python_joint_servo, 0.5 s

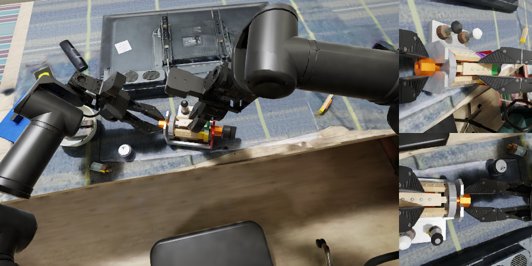R joints -99 -32 89 -101 -90 69 6, 463 -1 111, 14 33 -93, 96 -29 4, 22. L joints -70 40 -73 -64 31 -1 -81, 498 107 62, -21 -71 -67, -96 29 -1, 29. Camera 184 30 691, 38 -7 -92, -17 -98 0
right.servo_j([-1.734, -0.562, 1.562, -1.769, -1.566, 1.207, 0.108])
right.gripper.move(0.022)
left.servo_j([-1.220, 0.694, -1.272, -1.113, 0.540, -0.015, -1.420])
left.gripper.move(0.029)

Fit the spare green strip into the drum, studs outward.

right.servo_j([-1.730, -0.545, 1.563, -1.753, -1.565, 1.205, 0.106])
right.gripper.move(0.000)
left.servo_j([-1.221, 0.692, -1.272, -1.110, 0.542, -0.012, -1.423])
left.gripper.move(0.000)
